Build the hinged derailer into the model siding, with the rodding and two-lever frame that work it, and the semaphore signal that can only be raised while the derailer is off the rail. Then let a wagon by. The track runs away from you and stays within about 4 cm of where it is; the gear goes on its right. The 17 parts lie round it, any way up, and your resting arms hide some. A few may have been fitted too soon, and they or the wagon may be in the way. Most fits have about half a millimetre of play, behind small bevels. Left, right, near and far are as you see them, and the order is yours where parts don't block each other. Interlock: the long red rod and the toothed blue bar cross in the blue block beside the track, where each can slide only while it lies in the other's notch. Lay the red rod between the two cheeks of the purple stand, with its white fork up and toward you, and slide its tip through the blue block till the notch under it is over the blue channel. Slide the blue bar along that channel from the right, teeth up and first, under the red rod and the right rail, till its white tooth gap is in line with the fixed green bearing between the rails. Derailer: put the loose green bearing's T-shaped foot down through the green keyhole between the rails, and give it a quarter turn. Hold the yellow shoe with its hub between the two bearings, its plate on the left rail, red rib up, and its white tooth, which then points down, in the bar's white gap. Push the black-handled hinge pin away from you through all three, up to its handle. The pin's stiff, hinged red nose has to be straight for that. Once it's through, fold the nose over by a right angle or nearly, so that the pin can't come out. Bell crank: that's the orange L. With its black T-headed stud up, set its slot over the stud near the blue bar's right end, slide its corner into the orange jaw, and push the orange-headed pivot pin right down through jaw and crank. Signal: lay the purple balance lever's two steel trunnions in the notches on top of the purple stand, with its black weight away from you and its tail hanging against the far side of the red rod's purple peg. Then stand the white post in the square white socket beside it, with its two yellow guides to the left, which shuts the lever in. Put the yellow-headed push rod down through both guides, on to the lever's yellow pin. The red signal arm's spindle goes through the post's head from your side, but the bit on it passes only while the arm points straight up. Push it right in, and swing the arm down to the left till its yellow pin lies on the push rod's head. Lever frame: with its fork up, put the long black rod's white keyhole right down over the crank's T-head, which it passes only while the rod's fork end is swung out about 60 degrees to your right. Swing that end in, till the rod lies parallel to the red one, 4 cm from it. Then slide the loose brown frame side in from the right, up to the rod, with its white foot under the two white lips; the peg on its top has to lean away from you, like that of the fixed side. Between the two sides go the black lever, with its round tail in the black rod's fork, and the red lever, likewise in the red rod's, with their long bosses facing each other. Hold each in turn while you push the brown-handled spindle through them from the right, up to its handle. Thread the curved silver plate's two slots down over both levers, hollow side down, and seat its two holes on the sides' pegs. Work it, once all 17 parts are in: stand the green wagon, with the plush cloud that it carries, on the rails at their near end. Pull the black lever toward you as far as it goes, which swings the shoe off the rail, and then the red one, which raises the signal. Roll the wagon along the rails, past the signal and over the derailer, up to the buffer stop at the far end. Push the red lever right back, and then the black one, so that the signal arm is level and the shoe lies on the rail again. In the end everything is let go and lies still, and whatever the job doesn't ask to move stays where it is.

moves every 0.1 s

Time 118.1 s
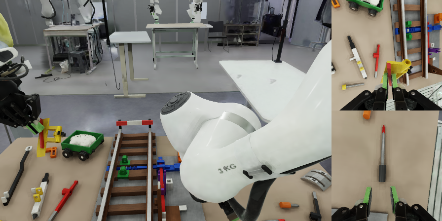C526 R539625360543590508518500402032e582505279 L413581389540590520591459499005e347515263

R502504498503505498500
hold
hold
hold
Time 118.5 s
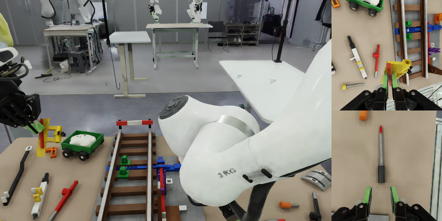C526 R539626360544589508515502401032e582505280 L413581389540590520591459499005e347515263

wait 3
R505508501499500500500
R508515501498500499500
R508516502
R504512502
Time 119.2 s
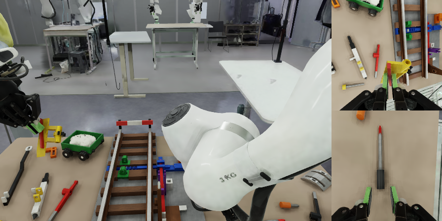C526 R542631360545589506515499401032e581506283 L413581389540590520591459499005e347515263

R504508501
R505509501
R504509502
R502506501
